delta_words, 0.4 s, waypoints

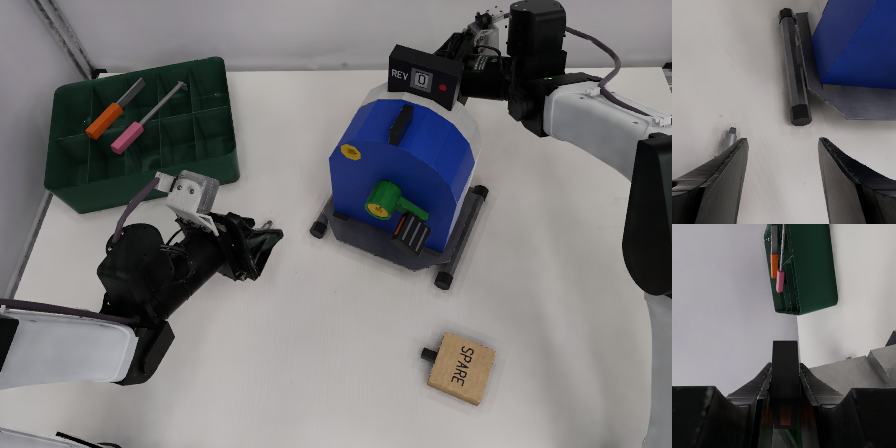R 60 530 530, -87 26 42, 23 97 -11, 16. L -140 606 348, 56 20 80, 82 -27 -50, 49. Camera 703, -5 86 50, 100 5 0

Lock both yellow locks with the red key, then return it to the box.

R right 0 tipaway 0 close 13 L left 39 down 28 away 11 tipaway 7 cw 8 tipleft 20 close 1
